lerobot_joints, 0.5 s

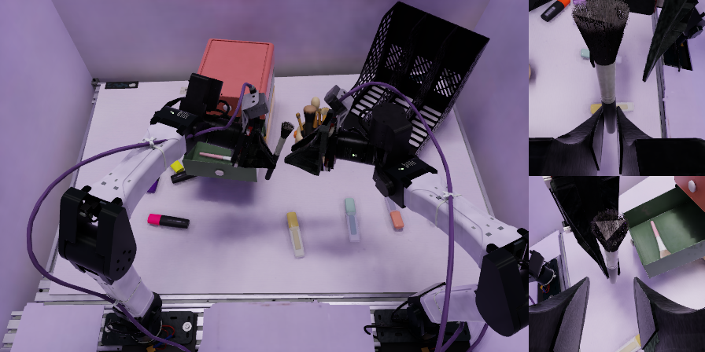R joints 24 76 53 16 -47 18, 292 -24 269, 31 95 -9, 86 -32 -40, 45. L joints -24 95 83 -36 64 27, 293 20 237, -9 -94 -34, -95 -2 31, 12. Camera -184 20 942, 53 2 -85, -1 -100 -3
{"right_j1.pos": 24.3, "right_j2.pos": 75.9, "right_j3.pos": 52.7, "right_j4.pos": 16.3, "right_j5.pos": -46.9, "right_j6.pos": 18.5, "right_grip.pos": 55, "left_j1.pos": -23.6, "left_j2.pos": 95.2, "left_j3.pos": 82.6, "left_j4.pos": -36.3, "left_j5.pos": 63.9, "left_j6.pos": 26.8, "left_grip.pos": 14}

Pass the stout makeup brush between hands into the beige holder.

{"right_j1.pos": 27.7, "right_j2.pos": 80.6, "right_j3.pos": 58.3, "right_j4.pos": 16.6, "right_j5.pos": -43.0, "right_j6.pos": 18.4, "right_grip.pos": 56, "left_j1.pos": -23.6, "left_j2.pos": 95.1, "left_j3.pos": 82.4, "left_j4.pos": -36.6, "left_j5.pos": 64.1, "left_j6.pos": 27.0, "left_grip.pos": 0}
